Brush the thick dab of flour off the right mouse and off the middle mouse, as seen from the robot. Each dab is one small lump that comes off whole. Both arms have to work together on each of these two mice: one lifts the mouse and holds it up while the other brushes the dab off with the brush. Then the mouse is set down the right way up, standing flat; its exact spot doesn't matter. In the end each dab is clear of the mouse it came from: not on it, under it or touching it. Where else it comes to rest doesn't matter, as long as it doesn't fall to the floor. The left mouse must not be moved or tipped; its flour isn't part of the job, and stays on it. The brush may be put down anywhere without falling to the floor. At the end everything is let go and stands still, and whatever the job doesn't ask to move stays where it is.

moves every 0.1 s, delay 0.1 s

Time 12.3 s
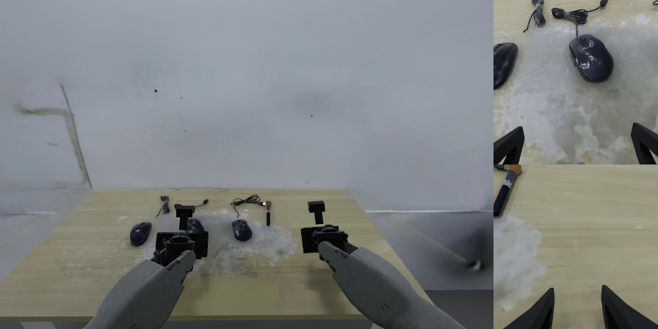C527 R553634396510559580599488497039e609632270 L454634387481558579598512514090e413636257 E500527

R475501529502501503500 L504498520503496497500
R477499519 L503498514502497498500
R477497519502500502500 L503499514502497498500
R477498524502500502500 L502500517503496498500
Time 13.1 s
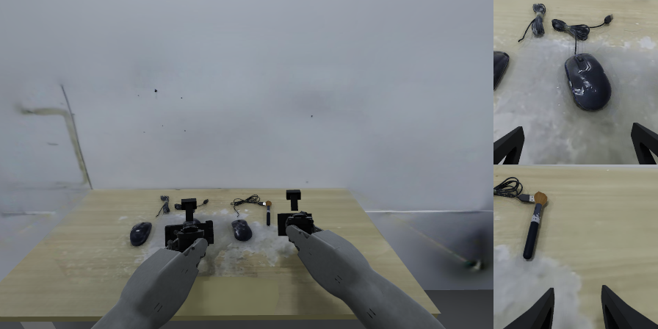C527 R537635414508555583600493495039e592629282 L454634400476554580597506525090e423637264 E500527

R473504526501500503500 L509503517502497497500
R477500518501500503500 L505502513501498498500
R482495516 L501495512502498499500e520503505
R484496515502500502500 L499495512502498499500e522504504
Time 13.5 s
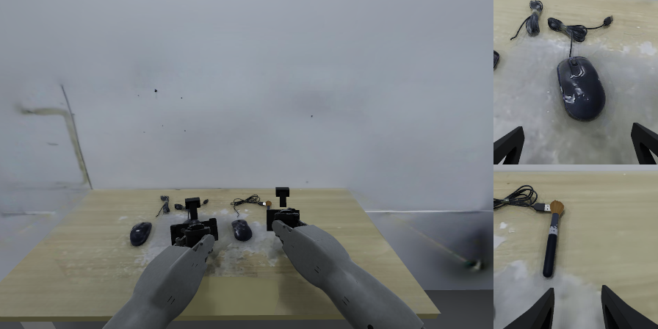C527 R529638421507555583600497494039e583627286 L456637405475554580596504528090e429639267 E500527

R487498515e480496507 L504499510501498498500
R488498511e481498504 L510505506500499498500
R485499507 L503501506
R490500506500499501500 L501499505
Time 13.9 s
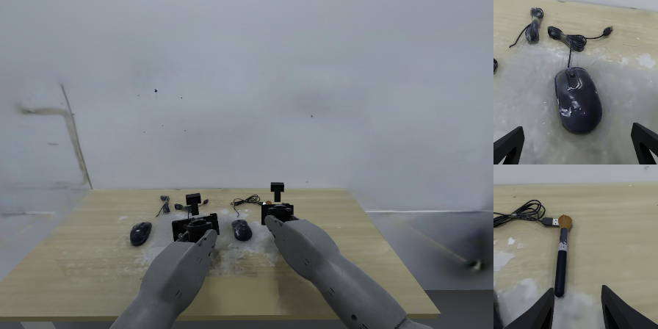C527 R525638426506554584600498494039e578626289 L458638408474554580595502530090e435640268 E500527

R493499506 L499496505502499499500e516503500
R495497507501500501500 L499496505e520505499
R494496507 L504500503
R491497506501500501500e486499501 L509506502499500499500
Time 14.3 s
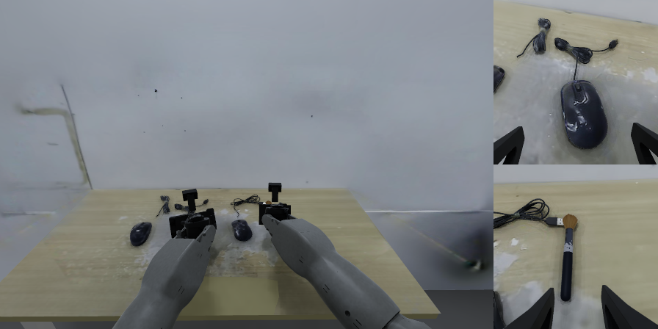C527 R524638428506554584600499493039e575625290 L457635411473552581595500532090e439640269 E500527

R492497504e487500500 L503503502
R493498501
R496499500 L499498500e507501498
Le507502498
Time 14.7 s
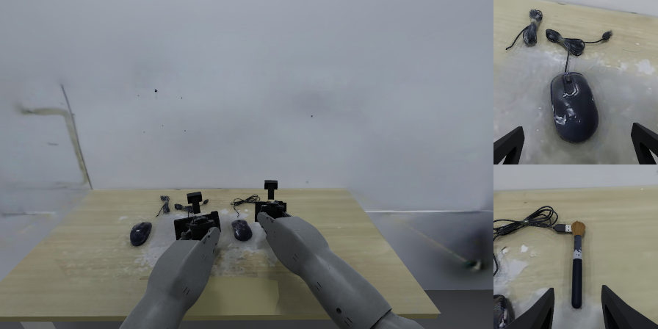C527 R522637430506553585600499494039e572625290 L457637411473552581595500532090e441641269 E500527

hold
L502502499
L499500499
L499498500
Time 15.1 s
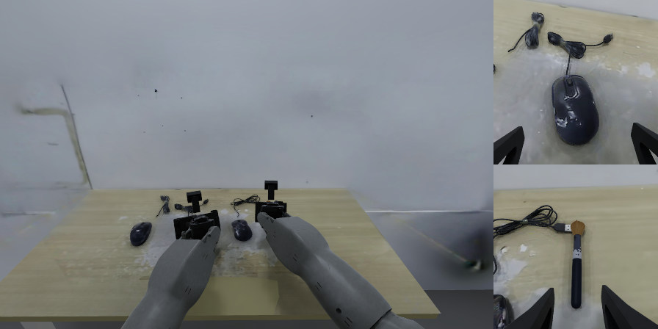C527 R522637430506553585600499494039e572625290 L458637411472552581595500532090e442641269 E500527

L499498500
hold
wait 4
R501503504 L499502503500497500500
R501507507 L498506506500495500500
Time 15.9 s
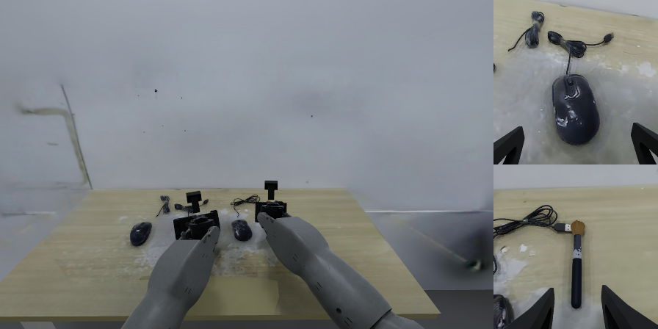C527 R522638430505553585600499494039e571624291 L457637411472553580594500533090e444641269 E500527

R503516514500502500500 L499514512500490499500
R502519520 L498517515500486499500e545497512
R498512514 L502508512501491499500e544498508
R498510511 L507511509501494499500e538498504
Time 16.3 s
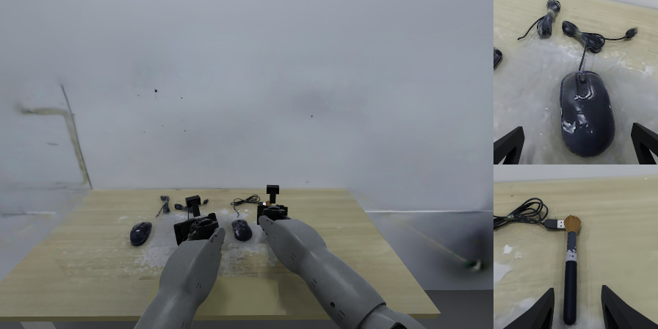C527 R524646436507554584600500492039e568622293 L453644415460553574588501547090e452641271 E500527

R499511511501501500500 L507515507500495499500
R500514510e486494504 L503516506500496499500
R498512506 L499513505
R496510503 L496508505e516498500
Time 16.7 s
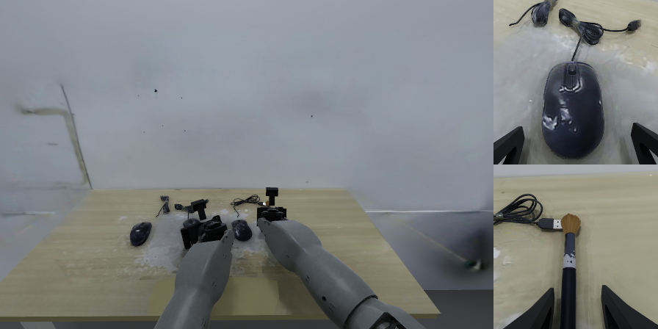C527 R524651439508553585600499492039e565620294 L457651417458554573586500550090e462640272 E500527

R499507503 L496505504e519498500
R500506503 L501506501
R500504503 L511508501
R498500502 L504506500
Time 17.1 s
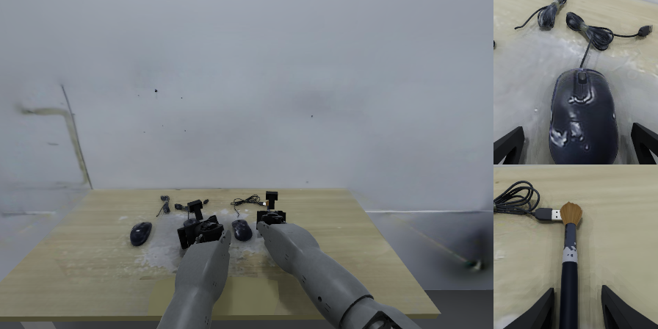C527 R525655440508553584600499491039e563619295 L456652418457552574586500551090e466640272 E500527

R497502501 L499505501e509499499
R498504501 L498504502e510498500
R499505501 L501506500
R499503500 L505504500
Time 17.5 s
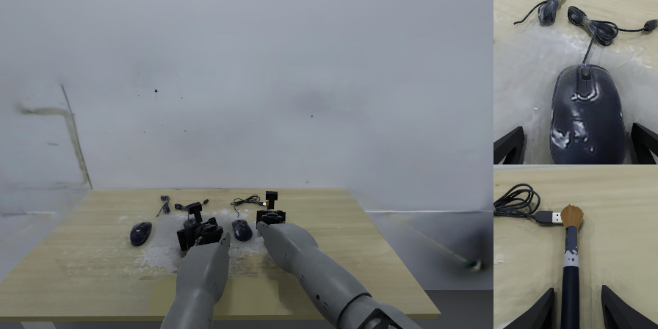C527 R524655442508552585600500491039e562618295 L454654419456552573586500551090e467640272 E500527

L502501500
R499502499
R499502499 L500498501
R499501499 L499498501
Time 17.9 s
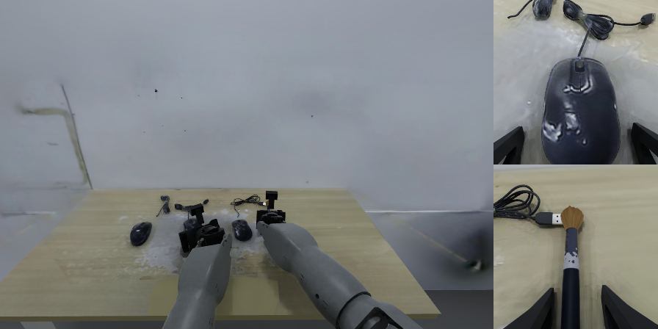C527 R524655442508552585600500491039e562618296 L455655419457552573586500551090e468640272 E500527

L500498500
L500498500
L500498500
hold
L500498500
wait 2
R500500499500500500461 L500499500500500500460
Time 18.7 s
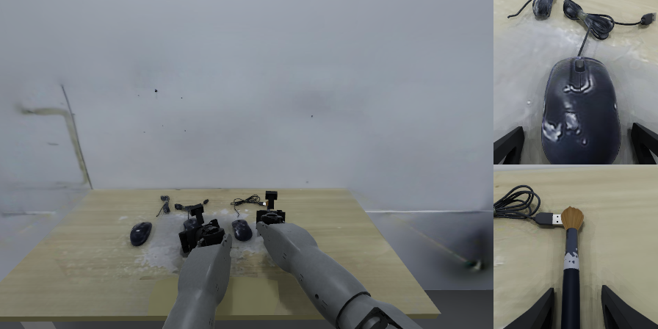C527 R524655442508552585600499491039e562618296 L455655419457552573586500551090e468640272 E500527

R500500499500500500461 L500499500500500500460
R502500500500501500475 L500499500499500500465
R503500500500501500487 L500499500499500500483
R503500500500501500488 L500499500500500500483
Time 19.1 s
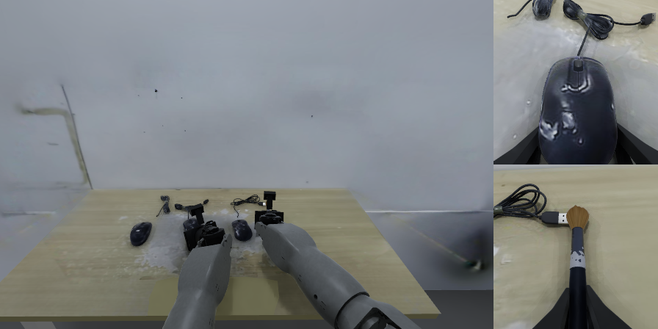C527 R522655441507552585600500492013e562618295 L455655419457552573586500551058e468640272 E500527

R503500500500500500488 L500499500500500500483
R503496499 L500495499
R503493497 L500491499
R503485494 L501485498
R502477492 L502477497
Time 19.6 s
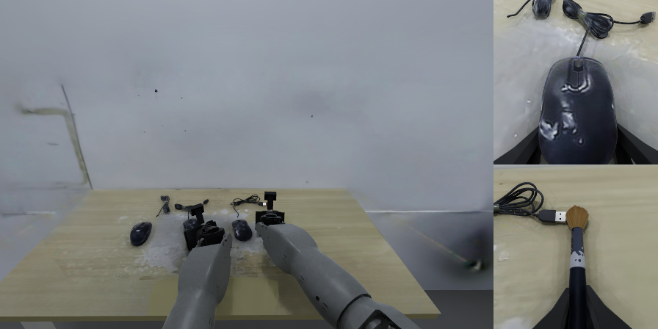C527 R524655440508553584600498492013e564620294 L455654418457553573586500551058e468640272 E500527

R499470489500498501490 L502473497501503500490e505500498
R497463488501496501490 L502474497501506500490e500501496
R489463485500492502490 L499479497501511501490
R484467482498489502490 L498488496500515502490
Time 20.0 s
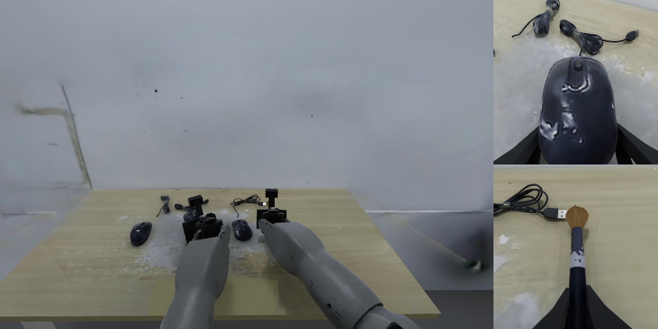C527 R522647433503556583600499497013e570623292 L458644418465553577591499542058e466641271 E500527

R479471480497486502490 L488495495500516504490
R475474478497484502490 L482496496500516504490
R483480486498489501490 L485497497500510503490
R483480485498488501490 L488495498501511503490
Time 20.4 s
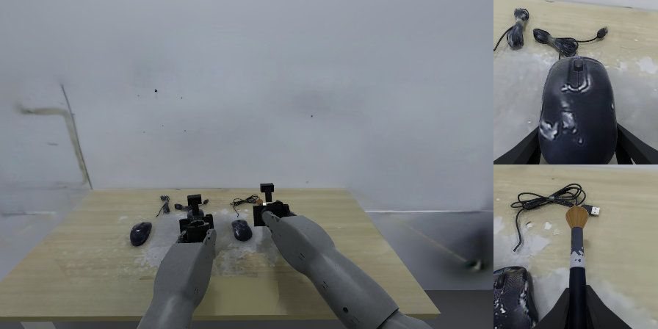C527 R515639425488561578599501515013e576624290 L454643416480553583597502522058e452643267 E500527

R477479481497485501490 L497496498501515502490e452494495
R480478484498488501490e521487508 L498495498501512502490e457493497
R483477486498489501490e523482511 L482495498500511504490e453489497
R481472485498486501490 L483492499501515504490
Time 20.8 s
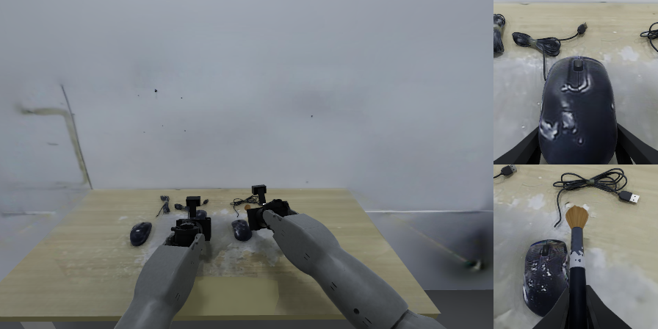C527 R506639416473567569595505532013e581622291 L456644415496552585600503503058e437641266 E500527

R486473489499489502490 L488492500501511503490
R483473488499489502490 L487490501502510502490
R476476480497485502490e521472516 L493490500502515501490e457479501
R480479484498488501490e523470517 L496493499501513502490e462480501
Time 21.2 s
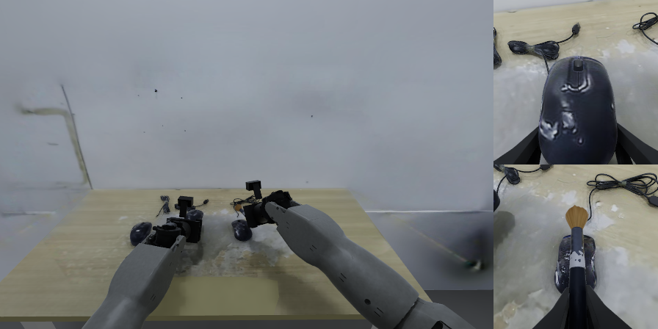C527 R499634409460570559587509548013e587616295 L456643414513552584598504482058e423637265 E500527

R484474487499488501490 L483490501501511504490e460477502
R483467488498486502490 L484487502503514503490
R484473488498489501490e513470515 L488489502502511502490
R481475486499489501490e512466517 L487491502502510503490
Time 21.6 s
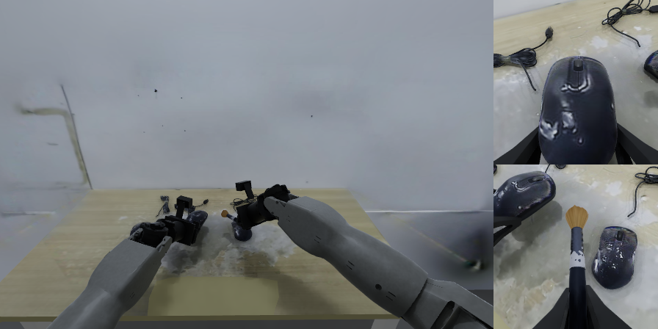C527 R493628403450573547578514561013e593607300 L452641413527552581593507465058e410629266 E500527

R477473482498485501490 L493491501502515502490
R483475487499488501490 L495493500501512502490
R482475490499489501490 L486490502501511503490
R476477487498488502490e501462516 L489488502502515503490
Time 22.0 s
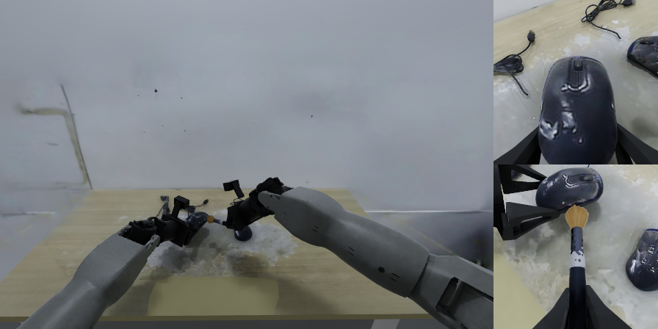C527 R485624395443575534566518573013e596597305 L453641412541552575585508448058e402623267 E500527

R482482491499491501490e502464515 L491490502502511502490
R483481501501494501490 L488490504502507502490
R480482505501495502490 L493492502502509501490
R480490503500495501490e488474512 L497493501501509501490
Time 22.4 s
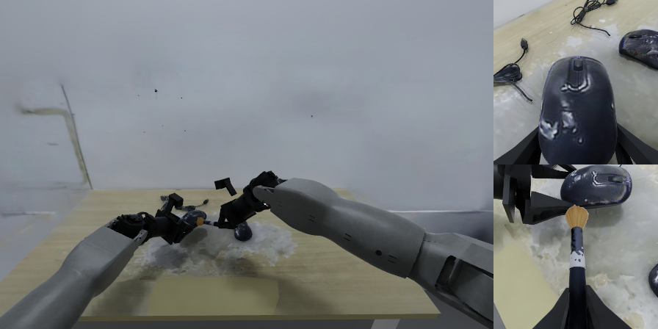C527 R480621394439575525559521578013e595587309 L450640412552552568575509435058e398618269 E500527

R479494500500496501490e490473511 L495493502501505501490
R485492503 L495492503501502501490
R488485509503499502490 L497494502501502501490
R489490506e494479507 L498495501
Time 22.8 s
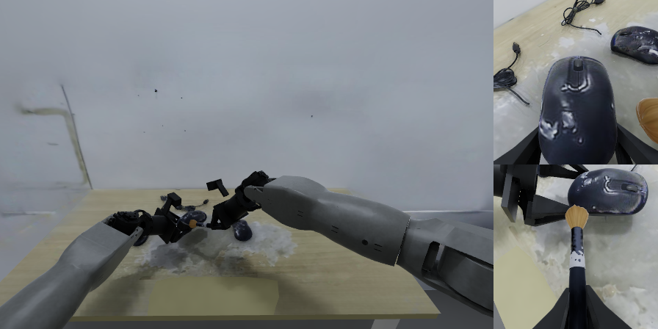C527 R475623394439576522556523580013e591581312 L450639412555553565572510431058e397615270 E500527

R490494504e495477507 L498495501501502501490
R490492504 L498496501
R488487505 L498494502
R489493502e493484505 L499495502
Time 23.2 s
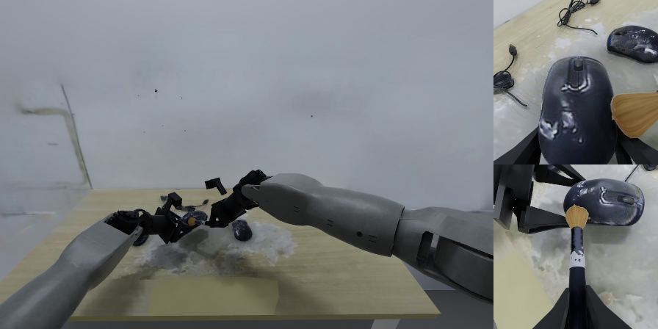C527 R473624396439576522556522580013e589577314 L450639412556553564570511430058e397615271 E500527

R492493500e496485504 L499497501
R495489501
R495488500 L500498500
R496493499
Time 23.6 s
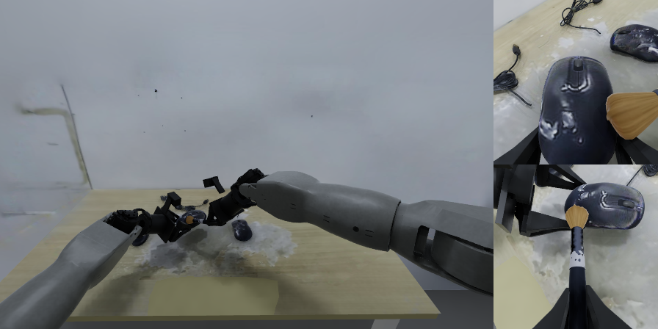C527 R472624396438575523556522580013e588574315 L449639412555553564570512430058e396615271 E500527

R496494499
R496494499
R496495499
R497496499
R498497499
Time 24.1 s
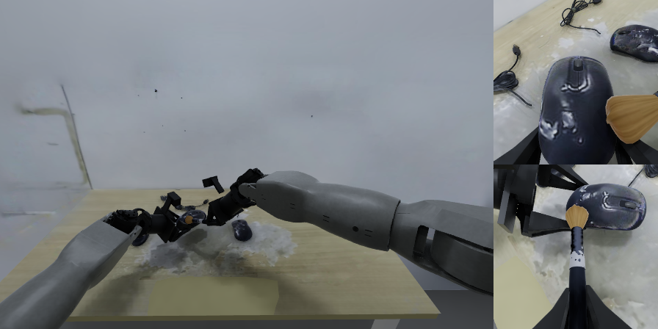C527 R471624396438575522556522580013e588574315 L449639412555553564570512430058e396614271 E500527

R500497500
R500498500
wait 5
R498502503
R496506505
R492508508499501500490
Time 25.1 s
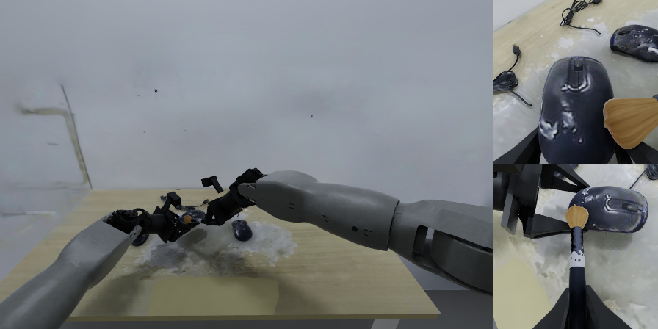C527 R470623397438575523555522580013e586574315 L449639412555553564570512430058e396614271 E500527

R490509510
R490506511
R491504510
R493500511
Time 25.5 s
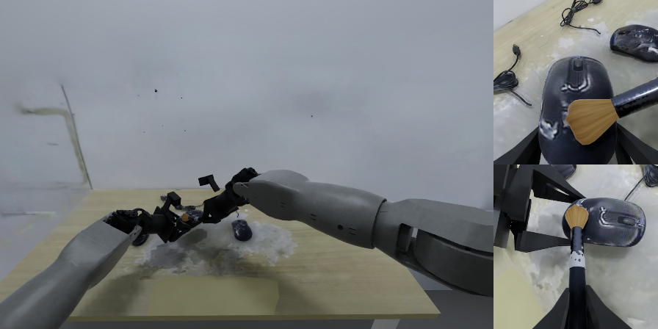C527 R466625401437574522555523580013e580574316 L449639412555553564570512430058e396614271 E500527

R495500513
R496501514
R497501515 L500498500
R498503515 L500498500
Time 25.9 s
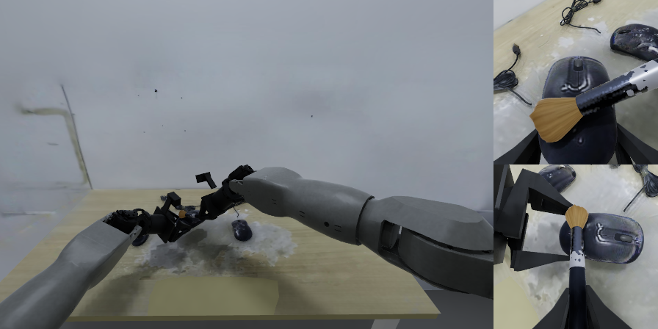C527 R464625405437574522555523580013e574573316 L449639412555553564570512430058e396614271 E500527

R499504514
R500505514
R499506512
R501499508
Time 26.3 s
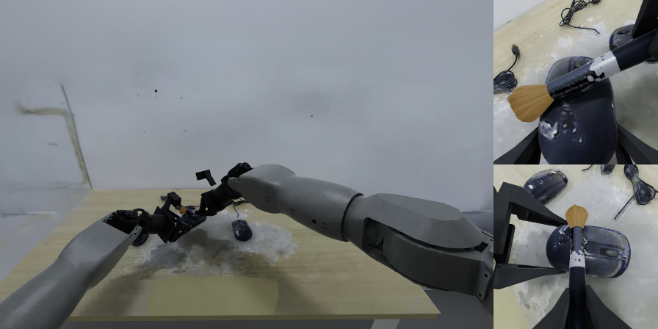C527 R463626411437574523555523580013e569573317 L449639412556553564570511429058e396614271 E500527

R503492503
R510482497
R517475494e528494500
R527481488e541498498
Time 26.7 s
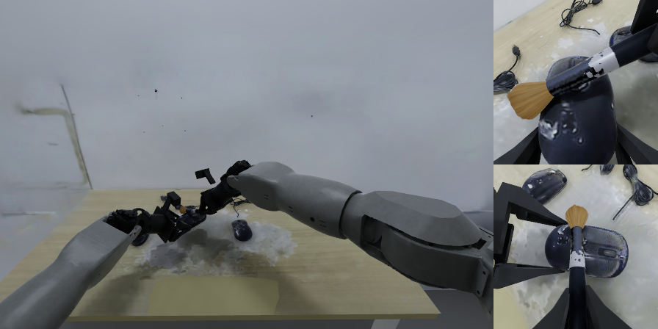C527 R465622408438575521555523580013e572571317 L449639412556553564570511430058e396614271 E500527

R530490486
R528499484
R523502487
R514501491
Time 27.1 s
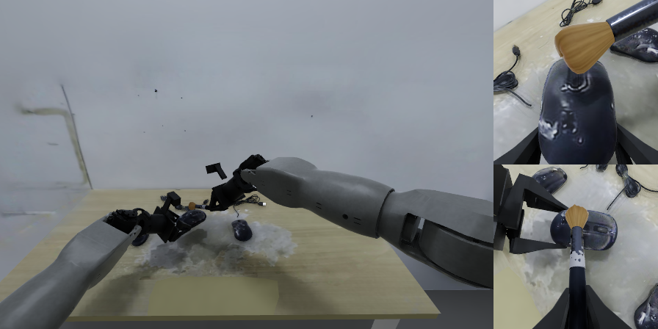C527 R475619404438575523556521580013e585571316 L449639412556553564570511430058e396614271 E500527

R509499492e515491499
R508497492e514490499
R508494494
R510495498
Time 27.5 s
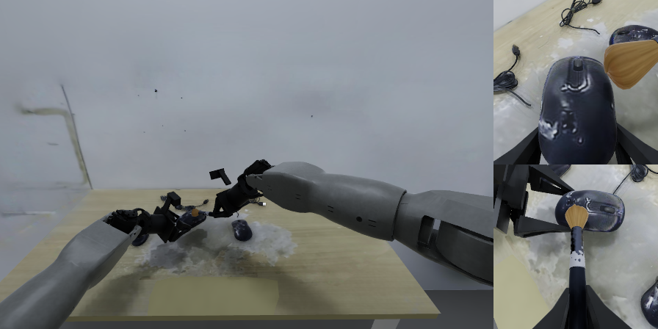C527 R477619400438575521555523580013e590570315 L449639412556553564570511430058e396614271 E500527

R509497497
R508497496
R506497495
R506498497
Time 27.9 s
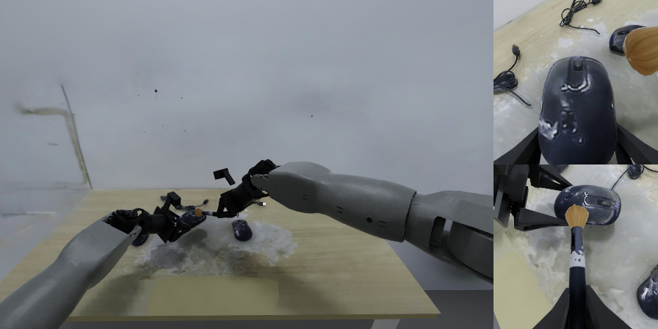C527 R480619399438575522556522580013e594569314 L449639412556553564570511430058e396614271 E500527

R504498498e505493500
R502498500e503493500
R501496501
R501498501
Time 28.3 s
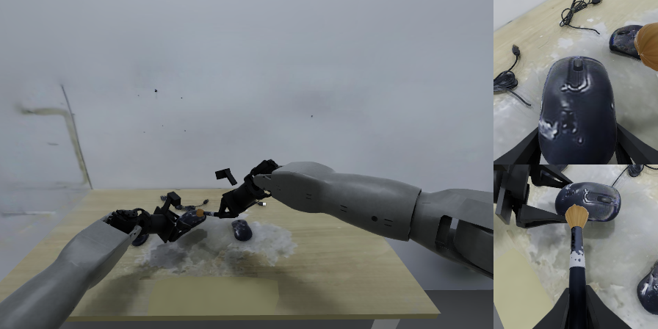C527 R481618398438575522556523580013e594568314 L449639412556553564570511430058e396614271 E500527

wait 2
R490501502
R479503504
R467506505
R458507503
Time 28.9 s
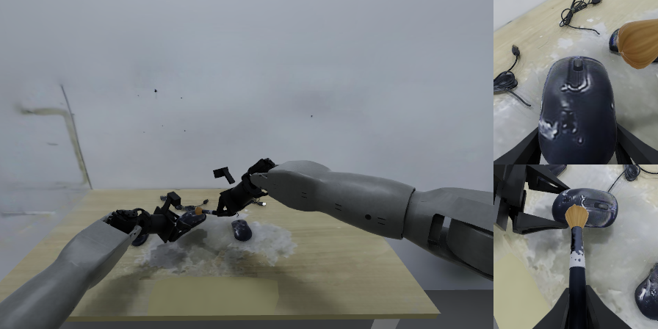C527 R476618401438575523557522580013e590569315 L449639412556553564570511430058e396614271 E500527

R468507500
R480509501
R490513506
R494514511
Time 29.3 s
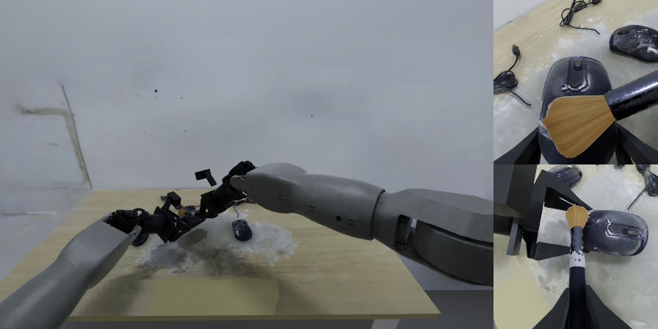C527 R465621401437574523555522580013e579570317 L449639412556553564570511430058e396614271 E500527

R492514508
R489509506
R489505507
R493505510
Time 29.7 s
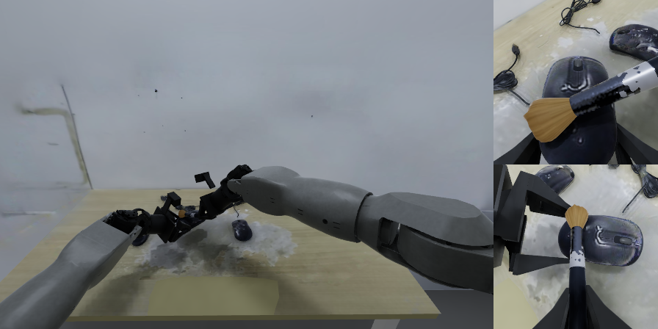C527 R463625405437575523556523580013e574572317 L449639412556553564570511430058e396614271 E500527

R497505511e484507499
R500505512e486508498 L500498500
R502509511 L500498501
R502505509 L500498501
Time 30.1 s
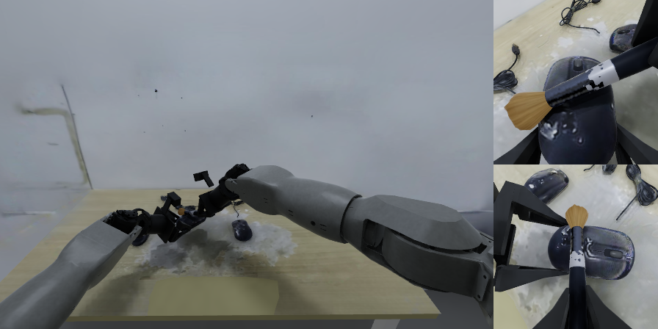C527 R462626410437574523555523580013e568574317 L449639412556553564570511430058e396614271 E500527

R503503509 L500498500
R506493505 L501498500
R508484502 L501498500
R515478496 L501498500
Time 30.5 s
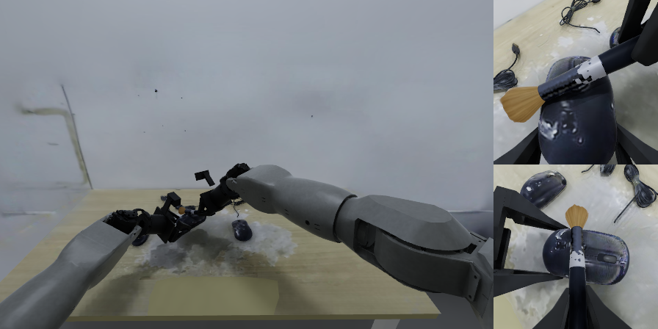C527 R463626410437575522555523580013e568573317 L449639412556553564570511430058e396614271 E500527

R521476492
R527482487
R528490485
R525496485
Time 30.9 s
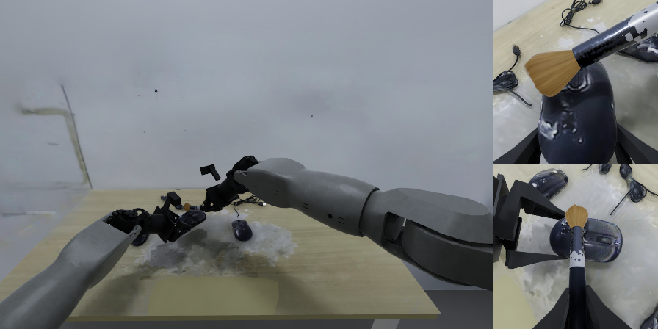C527 R471619406438575523556521580013e579570316 L449639412556553564570511430058e396614271 E500527

R520498487
R513500491
R508498491
R507497492
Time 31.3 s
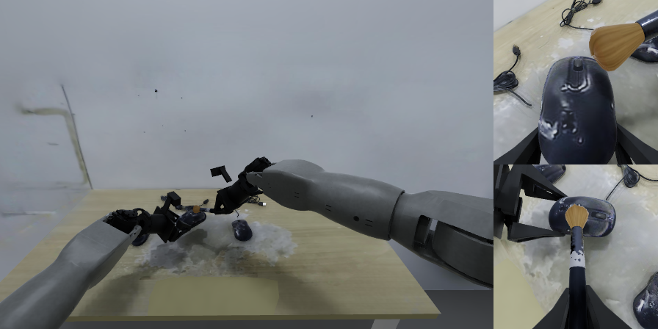C527 R477619402438575523556521580013e589570315 L449639412556553564570512430058e396614271 E500527

R506497492e512491499
R509498496e512490499
R509497497
R507494497
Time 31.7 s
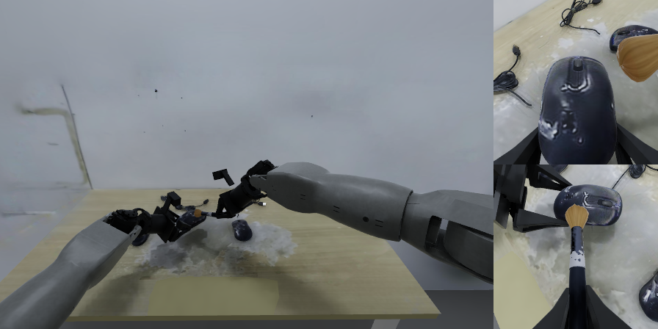C527 R479620399438576522556522580013e593569315 L449639412556553564570512430058e396614271 E500527

R506495496
R505496497
R503497499
R501497500
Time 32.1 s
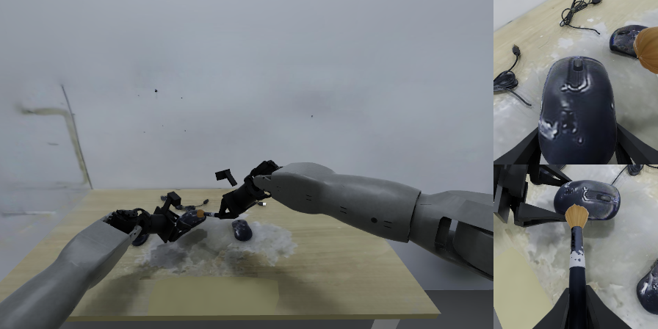C527 R481619398438576522556522580013e595569314 L449639412556553564570512430058e396614271 E500527

R499497500
R499497500
R499497500
R500498500
hold
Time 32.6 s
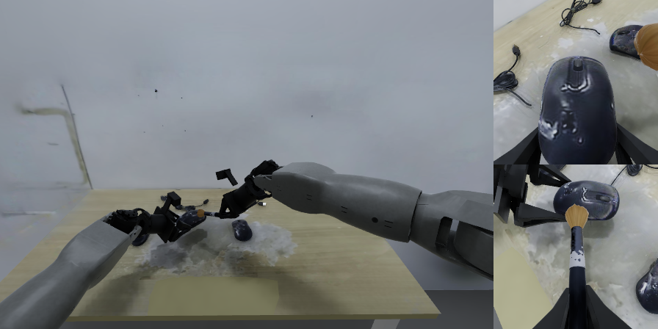C527 R481619398438575522556522580013e594569314 L449639412556553564570512430058e396614271 E500527

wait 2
R489501502
R478503504
R467506506
R460507504
R469507503
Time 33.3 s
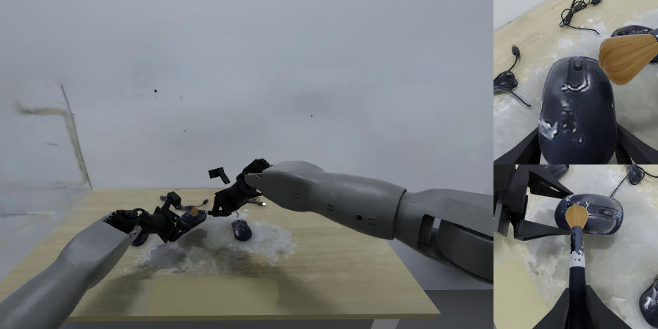C527 R472619401438575523556522580013e586570316 L449639412556553564570512430058e396614271 E500527

R479511503
R486514506
R492515511
R492516508
